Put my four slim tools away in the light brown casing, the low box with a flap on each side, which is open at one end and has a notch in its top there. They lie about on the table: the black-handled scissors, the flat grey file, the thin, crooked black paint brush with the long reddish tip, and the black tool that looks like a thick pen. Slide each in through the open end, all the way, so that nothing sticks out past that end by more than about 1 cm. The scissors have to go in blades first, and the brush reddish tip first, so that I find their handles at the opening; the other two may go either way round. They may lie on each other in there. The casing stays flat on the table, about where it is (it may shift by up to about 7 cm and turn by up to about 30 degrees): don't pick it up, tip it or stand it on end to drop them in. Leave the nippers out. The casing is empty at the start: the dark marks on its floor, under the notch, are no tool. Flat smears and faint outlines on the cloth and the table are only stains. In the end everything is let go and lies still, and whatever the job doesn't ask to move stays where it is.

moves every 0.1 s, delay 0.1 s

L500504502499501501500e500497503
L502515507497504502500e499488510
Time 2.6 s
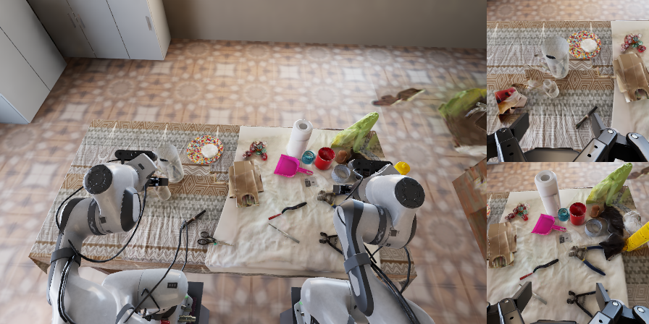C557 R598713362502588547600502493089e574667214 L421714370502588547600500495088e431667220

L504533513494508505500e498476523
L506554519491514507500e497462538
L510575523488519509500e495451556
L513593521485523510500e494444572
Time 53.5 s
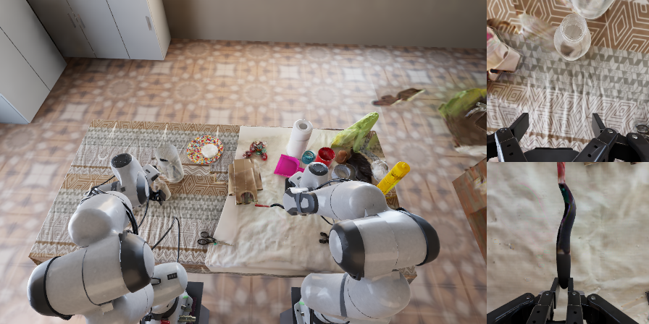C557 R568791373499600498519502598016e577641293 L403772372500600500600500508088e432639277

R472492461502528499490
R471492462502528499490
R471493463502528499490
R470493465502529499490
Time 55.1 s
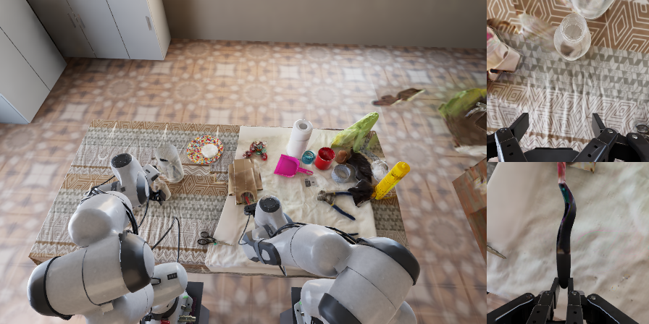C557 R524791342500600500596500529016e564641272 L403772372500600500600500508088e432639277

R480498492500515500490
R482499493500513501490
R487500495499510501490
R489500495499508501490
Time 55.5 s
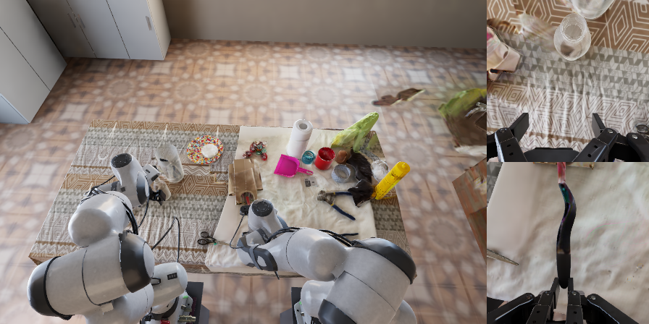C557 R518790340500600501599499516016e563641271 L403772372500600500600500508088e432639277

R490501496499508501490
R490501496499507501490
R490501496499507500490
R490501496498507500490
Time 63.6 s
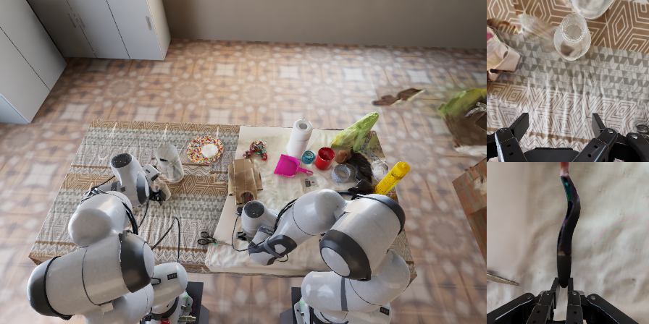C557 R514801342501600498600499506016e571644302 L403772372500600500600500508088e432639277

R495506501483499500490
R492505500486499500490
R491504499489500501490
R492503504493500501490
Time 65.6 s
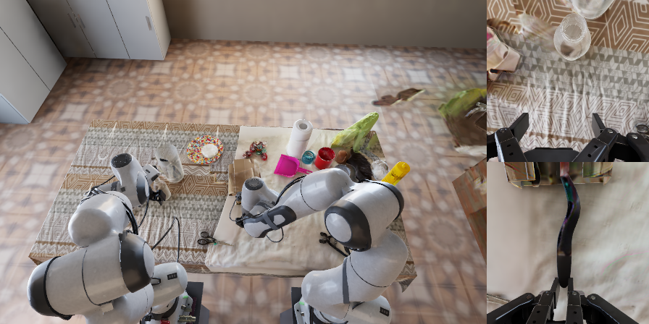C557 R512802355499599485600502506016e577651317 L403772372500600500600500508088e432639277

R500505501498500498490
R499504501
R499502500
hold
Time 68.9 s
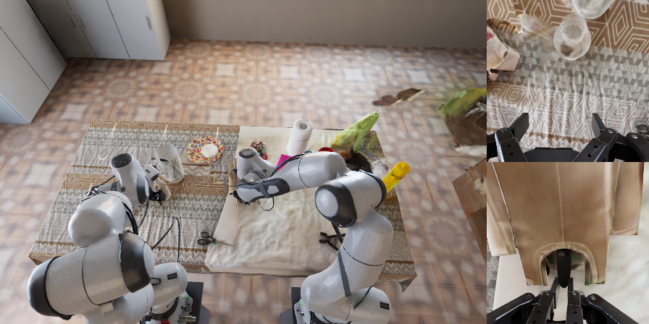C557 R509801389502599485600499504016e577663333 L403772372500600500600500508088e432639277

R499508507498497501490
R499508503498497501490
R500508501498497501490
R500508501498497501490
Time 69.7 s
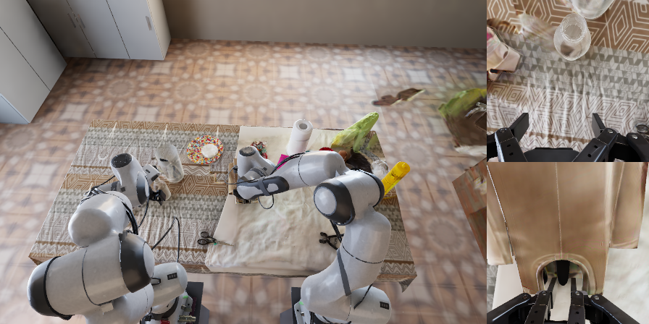C557 R509803391502599484600500507021e577665335 L403772372500600500600500508088e432639277

R499502500
hold
hold
hold
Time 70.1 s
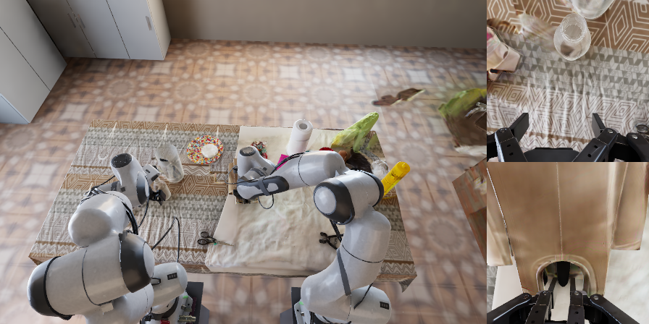C557 R509803391501599483600500507021e577666335 L403772372500600500600500508088e432639277

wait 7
R500486499505500500500
R500473498509500501500
R497462492513504500500
R496453485516508500500
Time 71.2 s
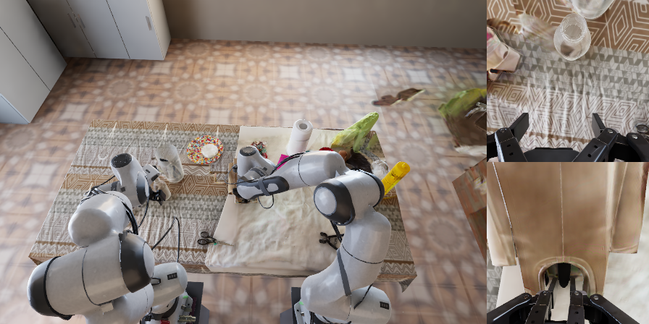C557 R507800392499599489600502507021e576663332 L403772372500600500600500508088e432639277

R493462476513517498540
R492474469508523498540
R490487467504527498540
R486495469502529499540
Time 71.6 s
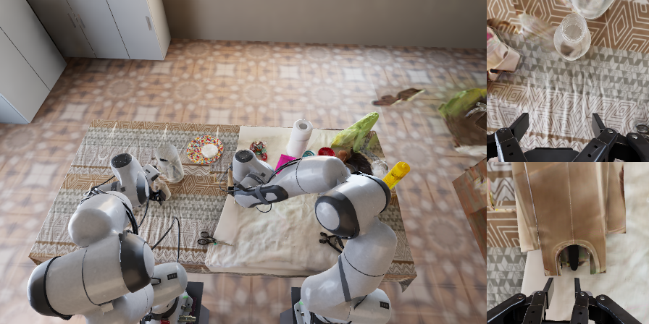C557 R502791387499600499600501490041e573655323 L403772372500600500600500508088e432639277

R484498471501530499540
R483499473501530499534
R483499474501530499526
R483499475501530499517
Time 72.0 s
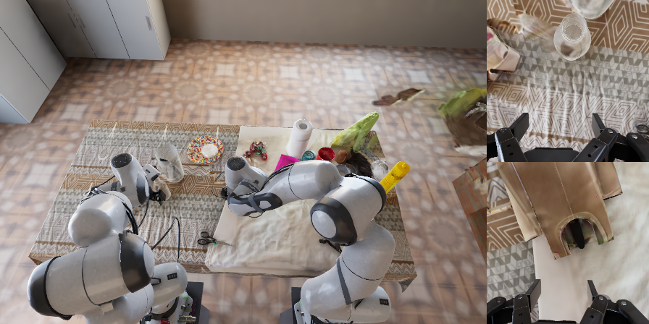C557 R494791380500600499593500463076e569654320 L403772372500600500600500508088e432639277

R483498475501531499508
R483498475501531499500e483492482
R483498475501531500500e483493481
R483498475501530500500
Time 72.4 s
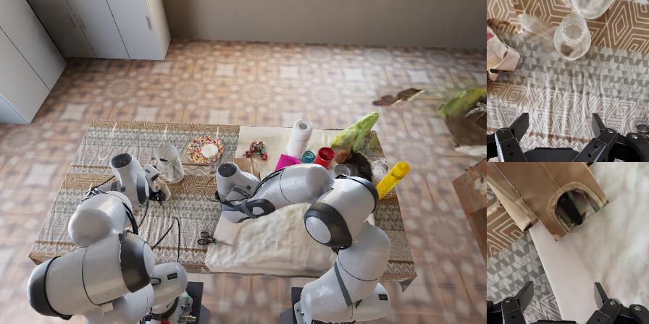C557 R487791373500600499579499438084e564653318 L403772372500600500600500508088e432639277

R483497475501530500500
R483498475501530499500
R483498475501530499500
R482498476501531499500
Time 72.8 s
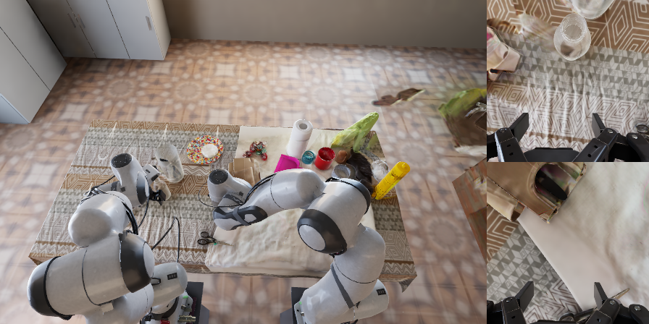C557 R480791367500600499559499419084e559653315 L403772372500600500600500508088e432639277

R481498477501531500500
R480498478501531500500
R480498478500530500500
R479498478500530500500
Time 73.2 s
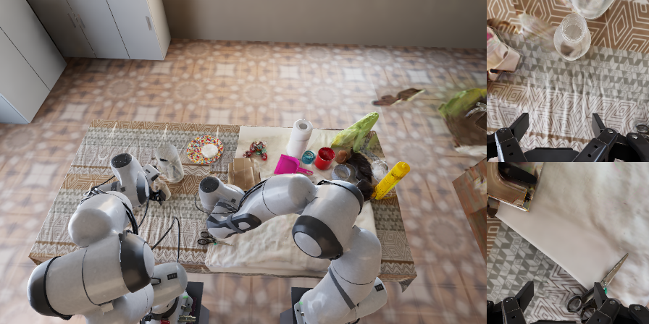C557 R473791360500600500534500406084e555653313 L403772372500600500600500508088e432639277

R479498478500530500500
R478499478500531500500
R478500478499531500500
R478501478499531500500e480501485
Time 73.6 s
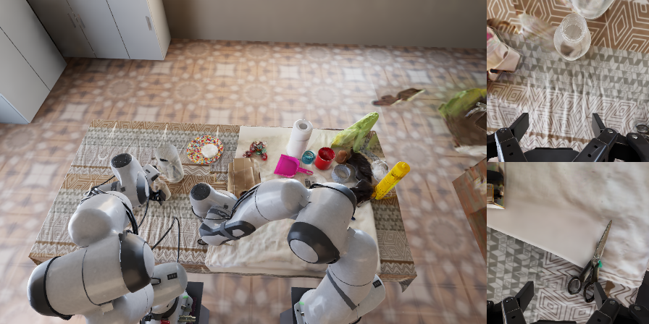C557 R466791353500600501506501400084e550653310 L403772372500600500600500508088e432639277

R479506479499530500500e471502474
R480508480499527500500
R483506483500522500500
R489508489500515500500
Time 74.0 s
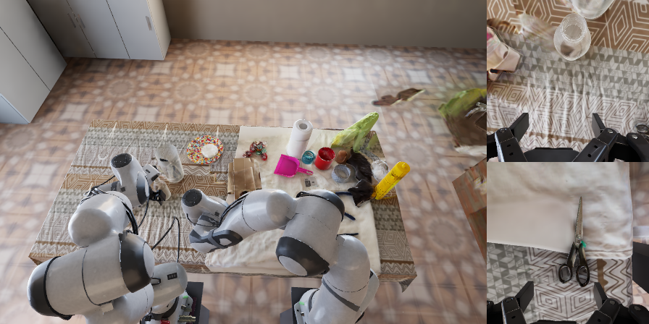C557 R460793348500600500480500402084e543654304 L403772372500600500600500508088e432639277

R495510494500511500500
R500514499500508500500
R502517502499507500500
R502518500499506500500
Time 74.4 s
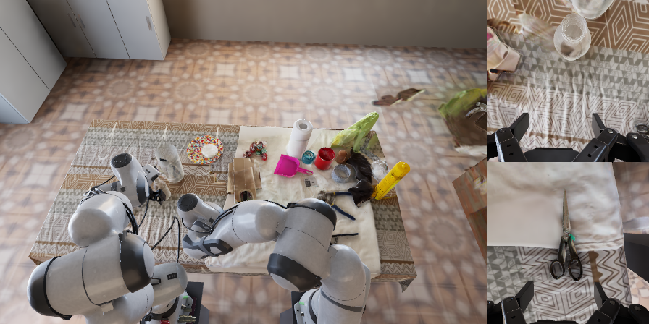C557 R458794346500600501474501403084e538655298 L403772372500600500600500508088e432639277

R500518499499506500500e484508492
R499517497499506500500e483508489
R498515496500504500500
R498512496
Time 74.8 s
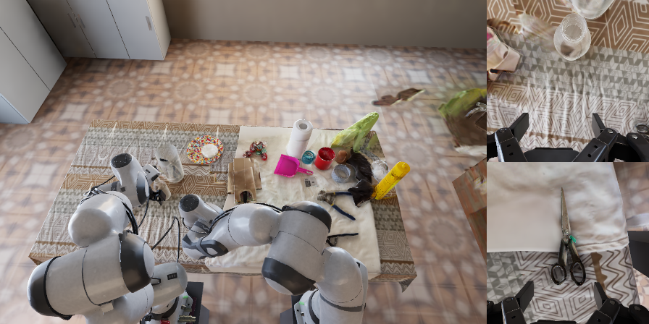C557 R458797346500600501470501405084e535656297 L403772372500600500600500508088e432639277

R499509499
R501507501
R501506501
R501506500
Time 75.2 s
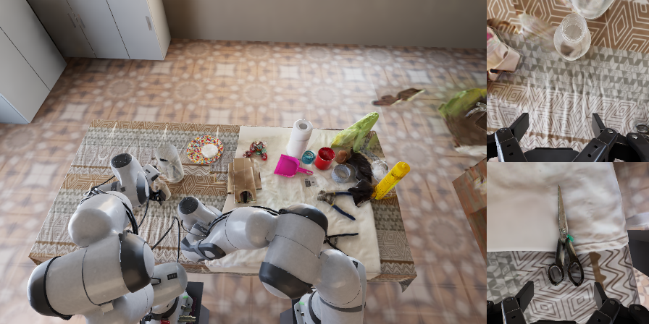C557 R458798346501600501469501405084e534657295 L403772372500600500600500508088e432639277

R500506499
R500505499
R499503499
hold
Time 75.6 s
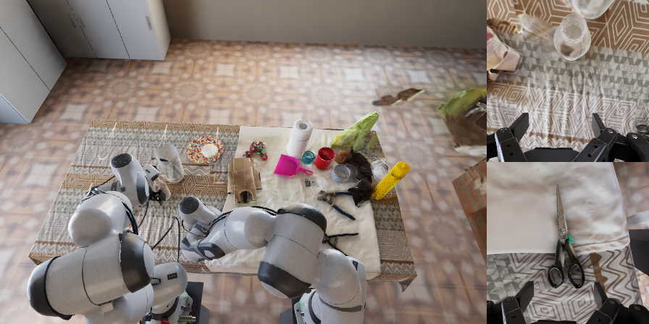C557 R458800346501600501468501405084e533657296 L403772372500600500600500508088e432639277

hold
hold
hold
hold
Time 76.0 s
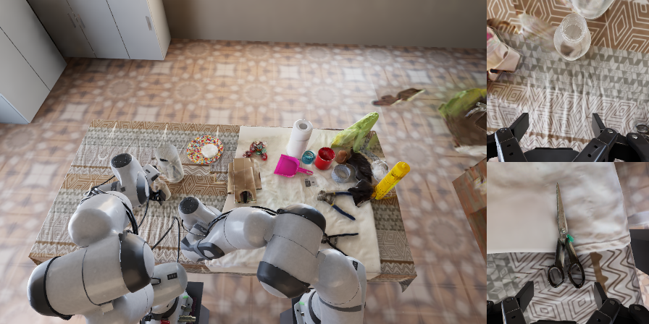C557 R458800346500600500468501405084e532658296 L403772372500600500600500508088e432639277

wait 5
R503509500
R504519501
R504523501
R504524501e483512495
R503518501e486509494
R502510502
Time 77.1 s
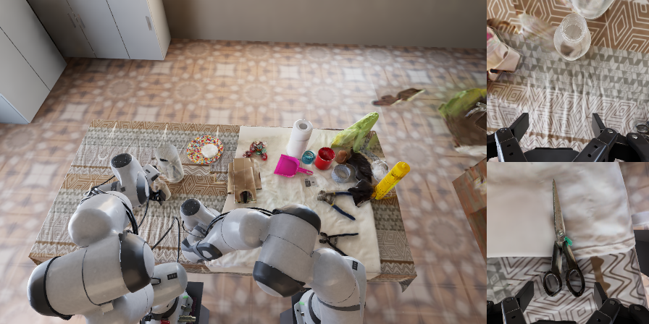C557 R459806346500600499468499405084e530660296 L403772372500600500600500508088e432639277

R500503502
R500500503
R500499504
R500499503
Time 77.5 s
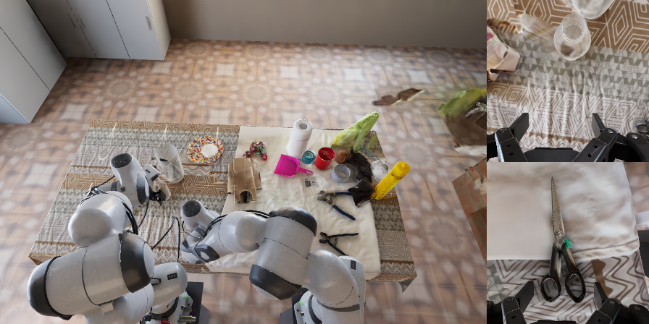C557 R459807346500600500468500405084e528661295 L403772372500600500600500508088e432639277

R500500501500500500460
R500501500500500500460
R500501500500500500460
R500501500500500500460
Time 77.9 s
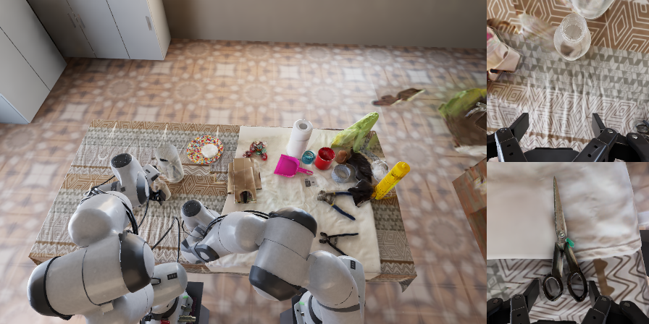C557 R459807346500600500468500405063e528661295 L403772372500600500600500508088e432639277

R500501500500500500460
R500501500500500500460
R500501500500500500460
hold
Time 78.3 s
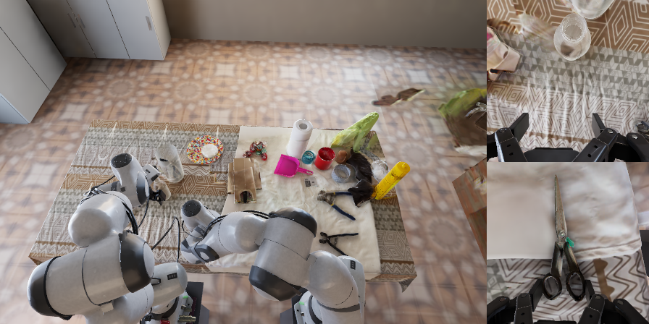C557 R459807346500600500468500405062e529660294 L403772372500600500600500508088e432639277

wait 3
R499488500
R499475500
R499459500
R500446499e523477480
R508448496499493499490e526475480
R513456492498486499490
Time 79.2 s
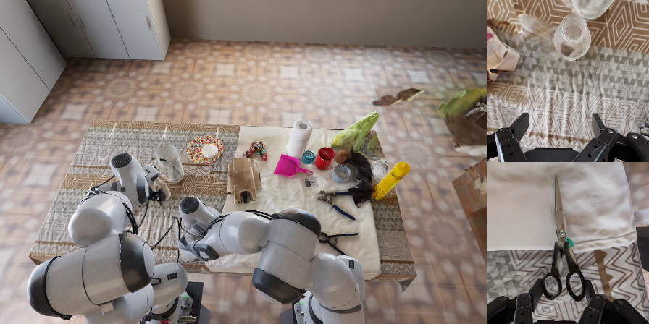C557 R457797349499600502470502405062e531658292 L403772372500600500600500508088e432639277

R519472488497479499490
R526484488497476498490
R531491489498474498490
R532493490498473498490
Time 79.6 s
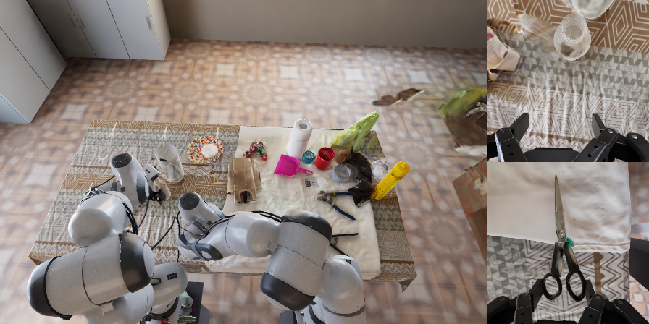C557 R459792347499600501492501400062e535654290 L403772372500600500600500508088e432639277

R532492492499473498490
R531490493500472499490
R531490493500472500490
R531490492500472501490
